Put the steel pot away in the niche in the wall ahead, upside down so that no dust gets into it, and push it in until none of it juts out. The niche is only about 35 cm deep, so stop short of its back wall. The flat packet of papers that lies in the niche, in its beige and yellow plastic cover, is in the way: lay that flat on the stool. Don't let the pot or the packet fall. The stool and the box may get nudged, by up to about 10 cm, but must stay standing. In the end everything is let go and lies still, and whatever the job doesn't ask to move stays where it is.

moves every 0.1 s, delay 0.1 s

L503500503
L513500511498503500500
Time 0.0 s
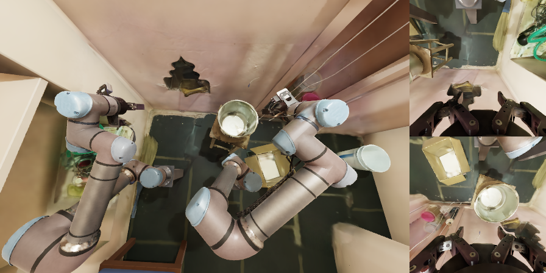C575 R587649322501589546400499505088 L405649332502588547400499506087

L529500523496506500500
L550501538493511500500
L573504551490515500500
L596510562487519500500
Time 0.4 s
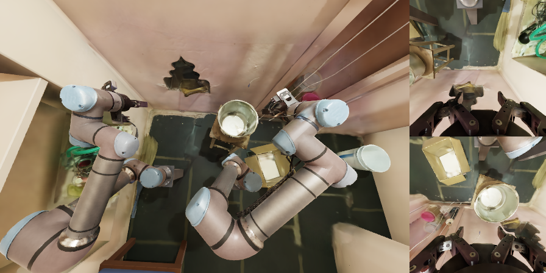C575 R587649322501589546400499505088 L413649338505590543401500511087

L618519569485522501500
L597517554488517501500
L612526555487519501500
L627537553486520502500
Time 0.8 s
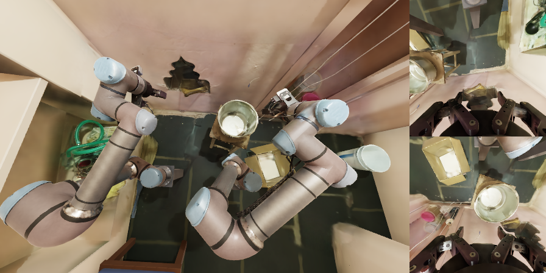C575 R587649322501589546400499505088 L438653353510594532404501527087

L605532541489516501500
L623544539487519502500
L592534526490514501500
L611547525488517502500
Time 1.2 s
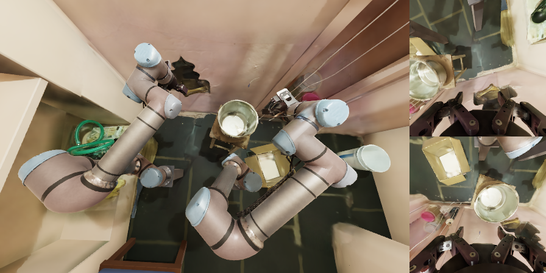C575 R587649322501589546400499505088 L466662363512597520409503541087

L628560520487518503500
L606551515489515502500
L618562509488516503500
L620569502488517503500
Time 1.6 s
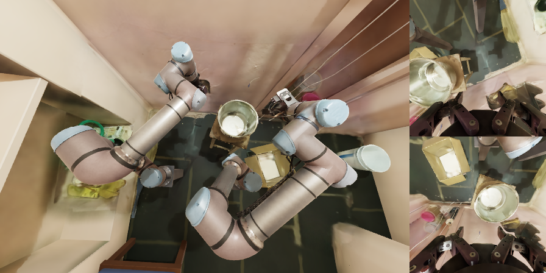C575 R587649322501589546400499505088 L493674367512599509415506552087

L595556499491513503500
L596561494490514503500
L589560490491512503500
L582557487492511503500
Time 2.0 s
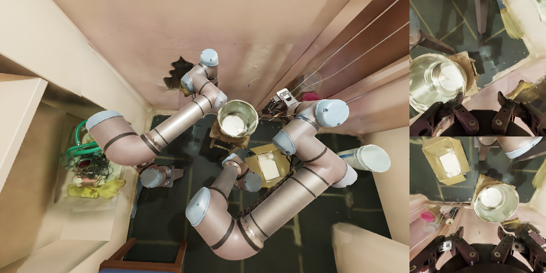C575 R587649322501589546400499505088 L517689366510600499422508561087

L566547488493509502500
L545533491496506501500
L526520494497504501500
L514511497
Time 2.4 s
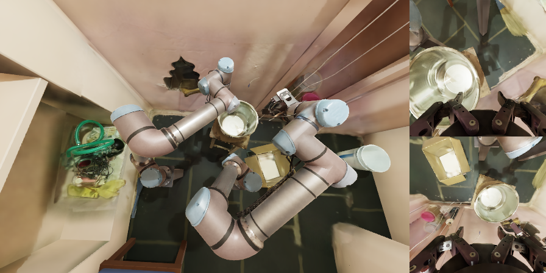C575 R587649322501589546400499505088 L532699363508599494426510566087

L507505498
L504502499
L502501499
hold
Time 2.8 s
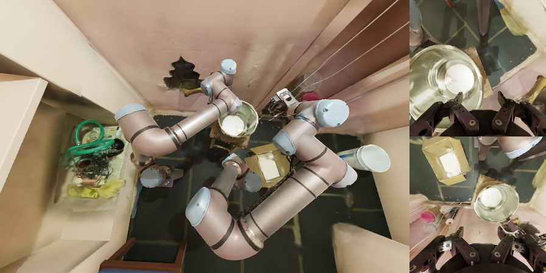C575 R587649322501589546400499505088 L533700363507599493426510567087

hold
hold
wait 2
L500506500500500500469
L501512499500500500469
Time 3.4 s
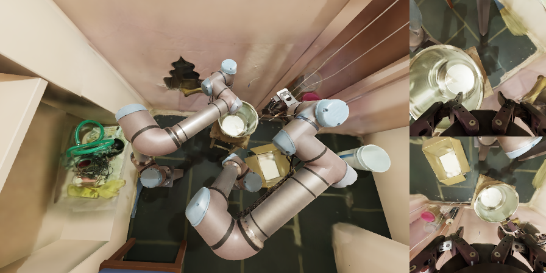C575 R587649322501589546400499505088 L533700363507599493427510567087

L502518499500500500469
L502522498
L502524498500500500479
L502524498500500500494
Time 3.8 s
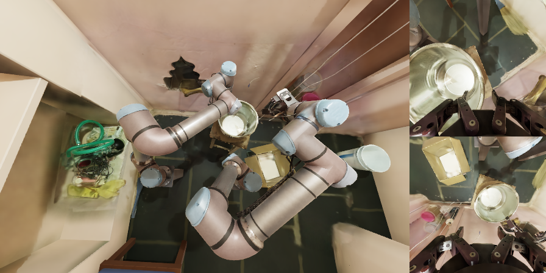C575 R587649322501589546400499505088 L534704362507599493427510567056

L502524498
L501523498
L501521499
L500519499
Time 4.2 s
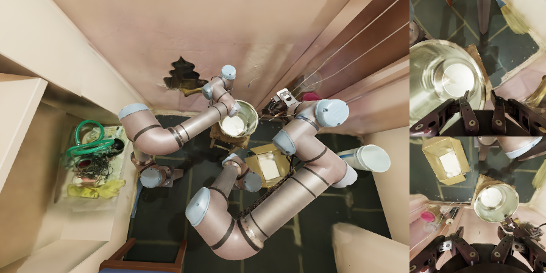C575 R587649322501589546400499505088 L534710362507599493427510567056

L500518499
L500516499
L500515499
L499513500
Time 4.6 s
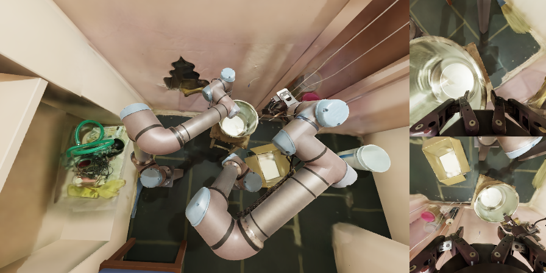C575 R587649322501589546400499505088 L535714362507599493427510567056

L499512500
L499511500
L499510500
L499509500
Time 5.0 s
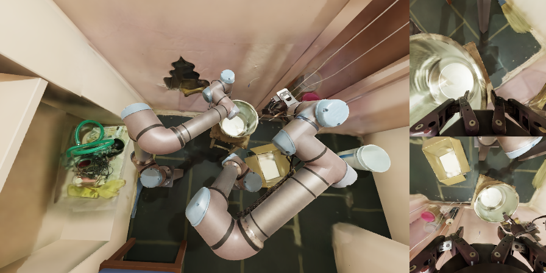C575 R587649322501589546400499505088 L535716362507599493427510567056

L499508500
L499507500
L499507500
L499506500
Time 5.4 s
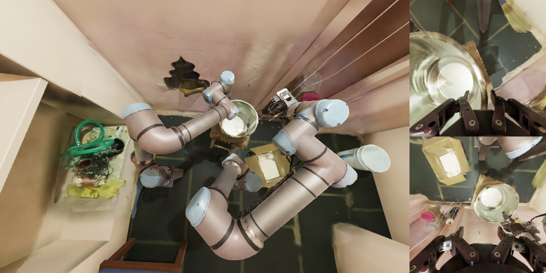C575 R587649322501589546400499505088 L535718362507599493427510567056

L499506500
L499506500
L499506500
L499505500
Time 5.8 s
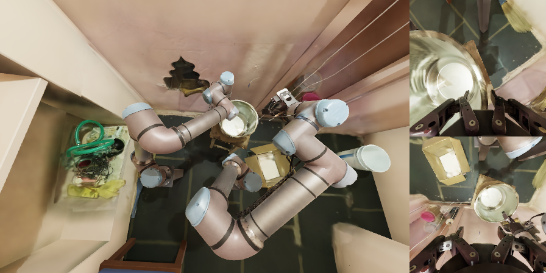C575 R587649322501589546400499505088 L535719362507599493427510567056

L499505500
L499505500
L500505500
L500505500
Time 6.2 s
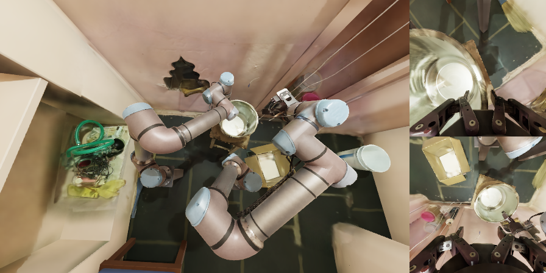C575 R587649322501589546400499505088 L535720362507599493427510567056

L499505500
L499505500
L499505500
L499504500500500500460
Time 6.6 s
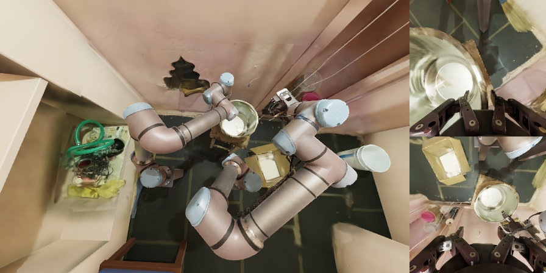C575 R587649322501589546400499505088 L535721362507599493427510567056

L499503500500500500460
L499502500500500500460
hold
L499501500500500500460
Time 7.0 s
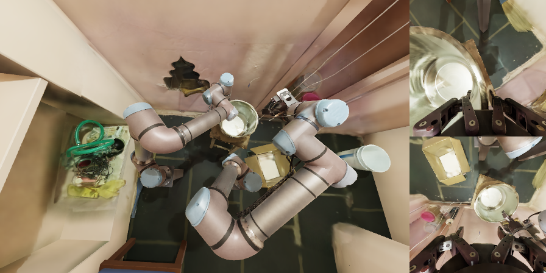C575 R587649322501589546400499505088 L535721362508599493427510567031

L499501500500500500468
L499501500500500500483
L500501500500499500483
L500500500500499500489
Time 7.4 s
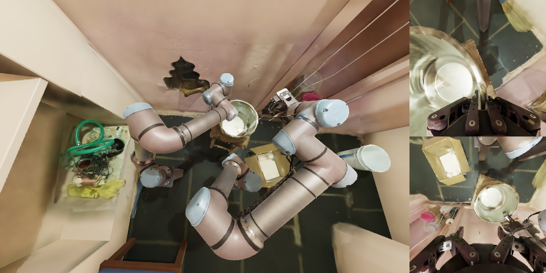C575 R587649322501589546400499505088 L535722362508599493427511567008

L500500500500499500492
L499500500500500500492
L499500500500500500492
hold
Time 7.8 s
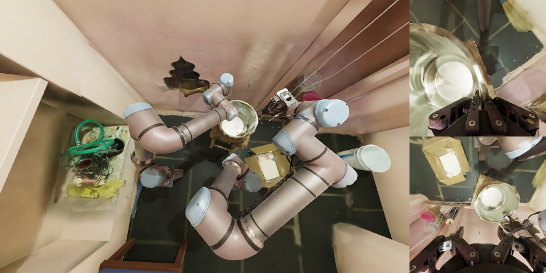C575 R587649322501589546400499505088 L535722362508599493426511567008

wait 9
L499494499
L499489500
L499483500
L499477501
L494469502501498498493
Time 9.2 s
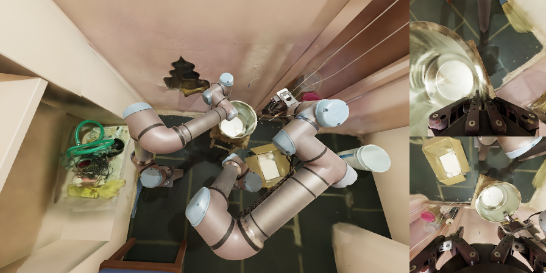C575 R587649322501589546400499505088 L534720362507599492426511567007

L489465504502496496493
L480455506504493495493
L473447507506492495493
L464440509510492499493
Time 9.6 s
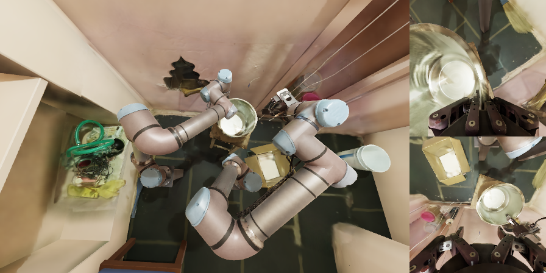C575 R587649322501589546400499505088 L531712363510599494424511564006

L457435512513493502493
L451434513517495508493
L447435513520497513493
L447440512523500517493
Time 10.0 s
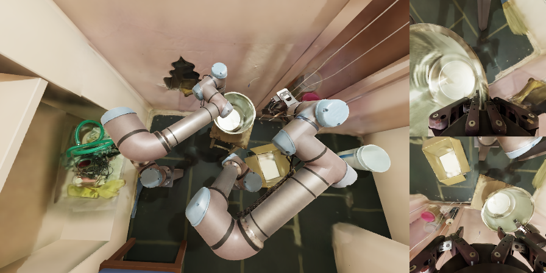C575 R587649322501589546400499505088 L520697366507600506421502561006

L449444511524502519493
L452450510525504521493
L455455509525505521493
L458459507525505522493
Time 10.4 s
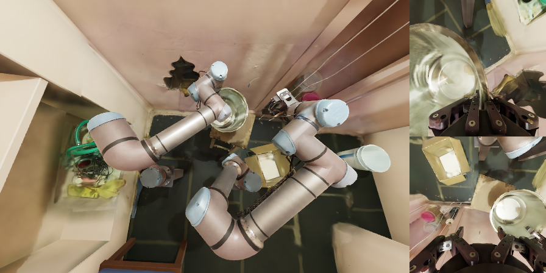C575 R587649322501589546400499505088 L508685369492596526423477560006

L460462506526506522493
L462464505526507521493
L463466504526507521493
L464467502526507521493
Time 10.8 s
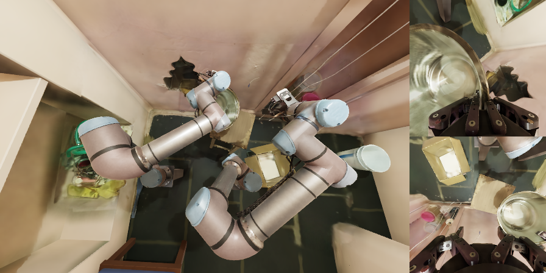C575 R587649322501589546400499505088 L498677371477585547433451556006

L465468502526507520493
L466469501527507520493
L466470500527507519493
L467471499528507519493
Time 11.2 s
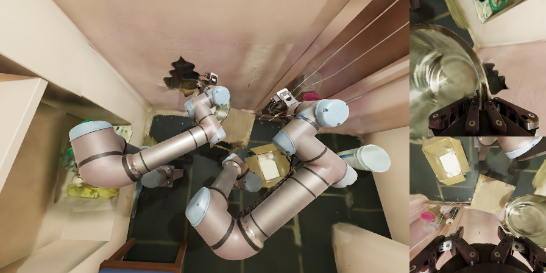C575 R587649322501589546400499505088 L489670371467568565446430546006

L467471497528507518493
L468471496529507518493
L468471495529507518493
L468472494529506517493
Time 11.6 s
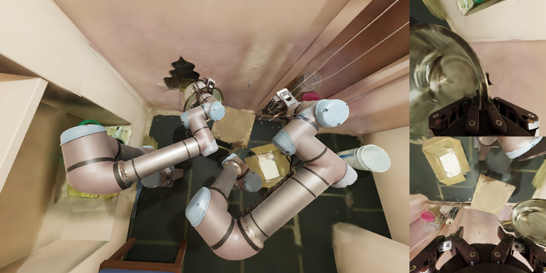C575 R587649322501589546400499505088 L481664371463545581461413530006

L468472493530505517493
L468472491530504516493
L468471490530503515493
L468471489531503515493
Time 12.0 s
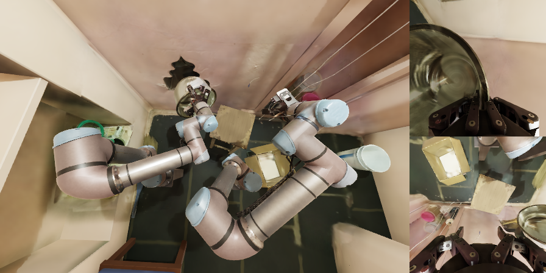C575 R587649322501589546400499505088 L473657370461519590474404509006

L472473489529503514493
L477477490524501511493
L476477488524500511493
L472476485525498511493
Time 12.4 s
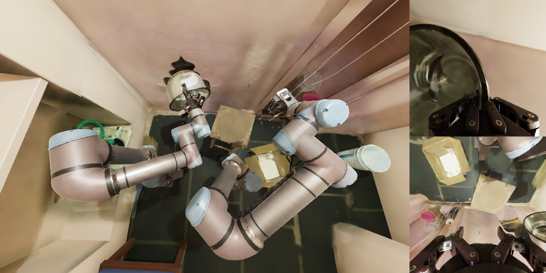C575 R587649322501589546400499505088 L467652368463494593484402487006

L468474483527496512493
L466473482529496513493
L466471480530495514493
L466471479531494514493
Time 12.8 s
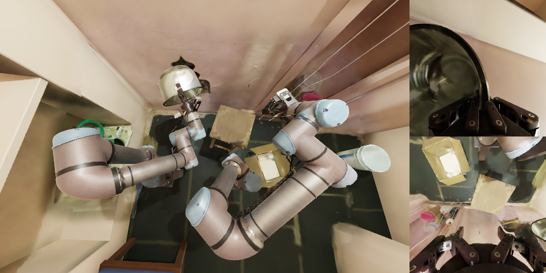C575 R587649322501589546400499505088 L459646364462470587494407465007

L466470477530493514493
L466470476530492514493
L466470474530491514493
L466470473530490514493
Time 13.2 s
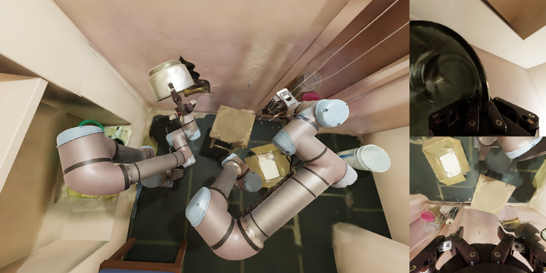C575 R587649322501589546400499505088 L450639359462445574507418443007

L466469471529489515493
L466469470529489515493
L466469468528488516493
L466468467527488516493
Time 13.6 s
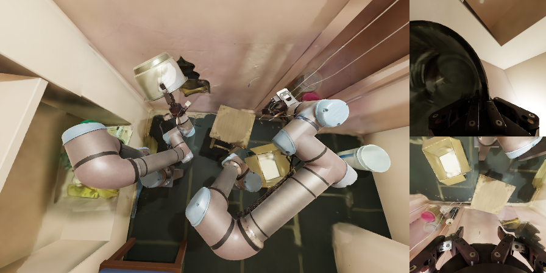C575 R587649322501589546400499505088 L441632353464424554521436426007

L466468465526487517493
L466467464526486517493
L466466462525485518493
L465466461525485519493
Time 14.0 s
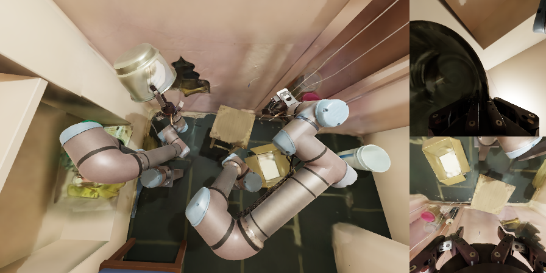C575 R587649322501589546400499505088 L432624345470410532537458417007

L465465459524484520493
L465464458523484520493
L465462456522483520493
L465461455521483521493
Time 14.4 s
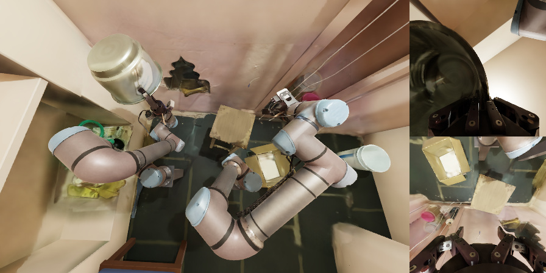C575 R587649322501589546400499505088 L423616335482402510553482417007

L465460453519482522493
L465459452518481522493
L473469462513485517493
L482478474509490512493
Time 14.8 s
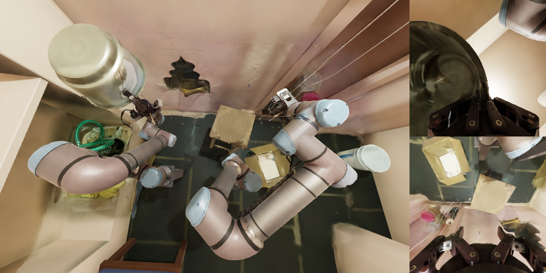C575 R587649322501589546400499505088 L414607325499400493566505425007

L491487485505494507493
L496493492503497504493
L499496496
L500497498
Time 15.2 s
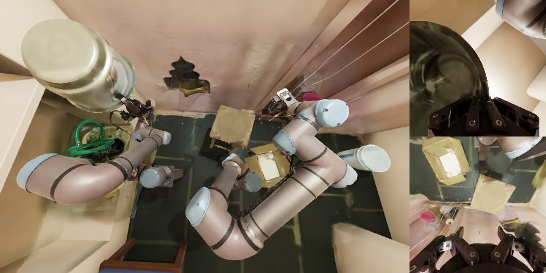C575 R587649322501589546400499505088 L412604321506401489570512429007

L500498499
hold
hold
hold
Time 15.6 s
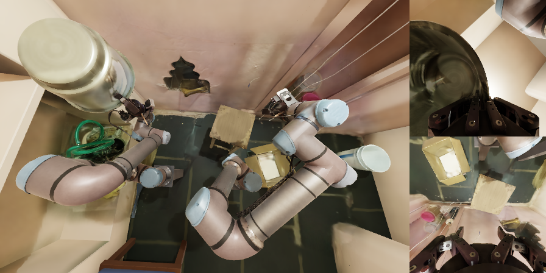C575 R587649322501589546400499505088 L412603321506401488570513429007

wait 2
R496501504501499503500
R491502509502498505500
R487502513503498508500
R485503516504497510500
R483504517504497511500
R485503514504497509500
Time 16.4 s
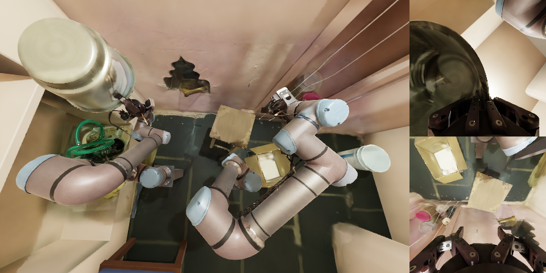C575 R584649325495587549400492503088 L412603321506401488570513429007

R485504515503497509500
R485504515503497510500
R484504516503496511500
R483504517503496512500
